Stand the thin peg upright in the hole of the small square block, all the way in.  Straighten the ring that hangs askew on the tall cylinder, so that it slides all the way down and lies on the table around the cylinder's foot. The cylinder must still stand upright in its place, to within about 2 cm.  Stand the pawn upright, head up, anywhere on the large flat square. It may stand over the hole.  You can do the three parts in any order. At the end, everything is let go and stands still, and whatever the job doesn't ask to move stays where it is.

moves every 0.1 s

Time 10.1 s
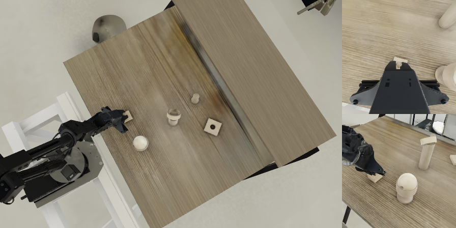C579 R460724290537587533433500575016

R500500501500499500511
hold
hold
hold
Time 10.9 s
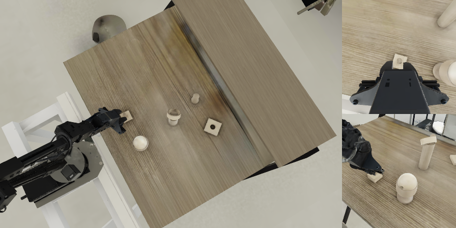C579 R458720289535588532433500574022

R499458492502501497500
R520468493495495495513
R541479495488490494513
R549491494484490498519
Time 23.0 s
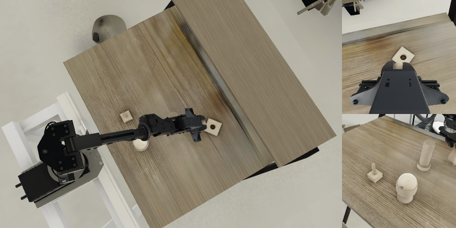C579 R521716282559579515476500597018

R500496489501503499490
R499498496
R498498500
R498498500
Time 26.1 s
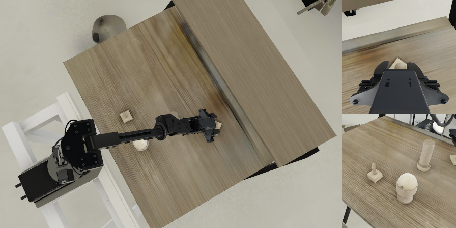C579 R531719283559580514477500597036

hold
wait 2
R494491498
R487481496
R479471498
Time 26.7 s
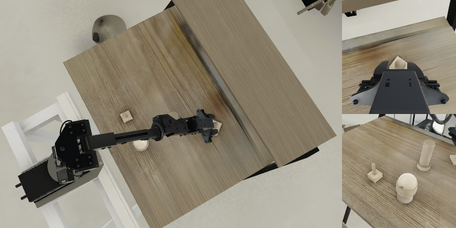C579 R528716282559580514478499598036

R475464500500498499505
R476463498500498499515
R478465496501499499513
R482473498500499499511
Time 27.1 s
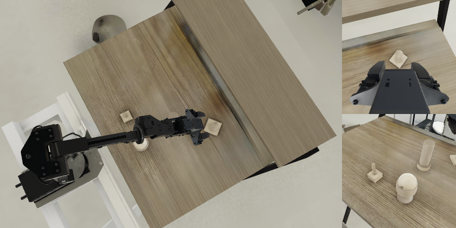C579 R520704280559579514477500597051

R487480499500499499506
R492490501
R496495502
R498498501
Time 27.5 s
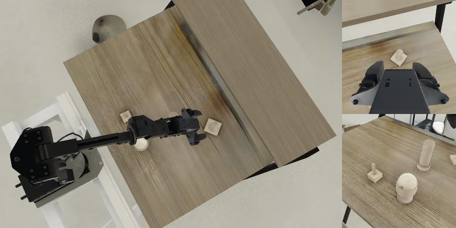C579 R518700279560579514477500597055

R498498502
R498498501
R498499501
hold
hold
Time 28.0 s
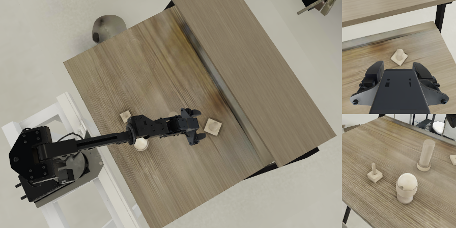C579 R517700280559579514477500597056

hold
hold
hold
hold
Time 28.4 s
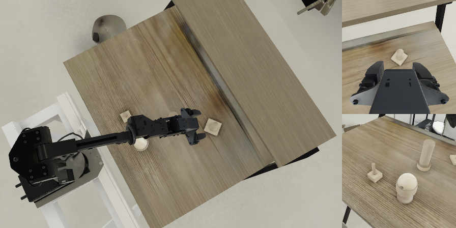C579 R517700280559579514477500597056

hold
hold
hold
hold
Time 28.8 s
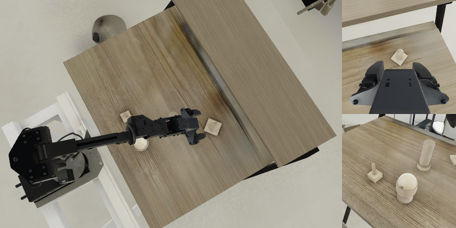C579 R517700280559579514477500597056

hold
hold
hold
hold
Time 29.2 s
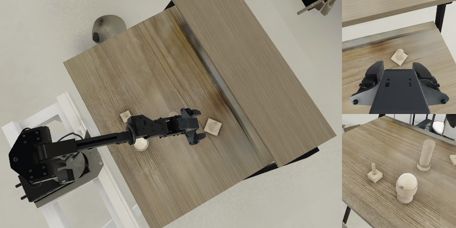C579 R517700280559579514477500597056

done
